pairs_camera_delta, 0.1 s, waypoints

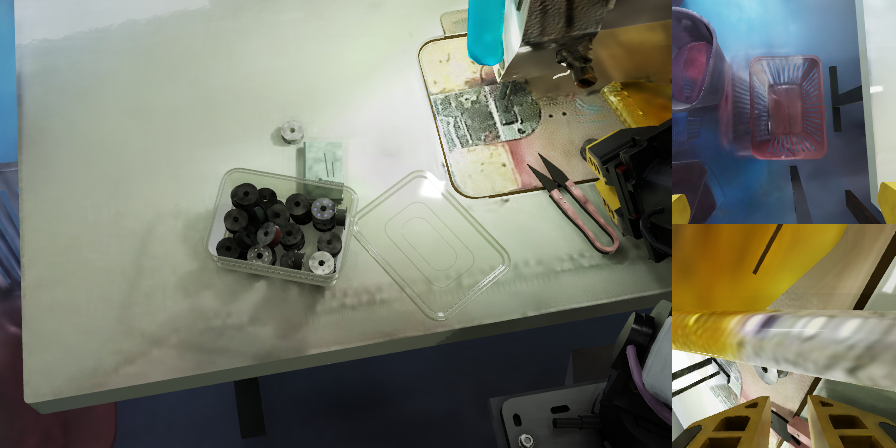R 236 -45 786, -33 -22 92, 39 85 34, 19. L -468 -101 501, -6 -1 100, 99 -15 6, 94. Camera 717, 0 -42 -91

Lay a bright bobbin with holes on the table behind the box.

R: position x=-7 y=-7 z=-56 rotation rx=+6.9 ry=+0.3 rz=-13.1 grip=+1 | L: position x=+0 y=+0 z=+0
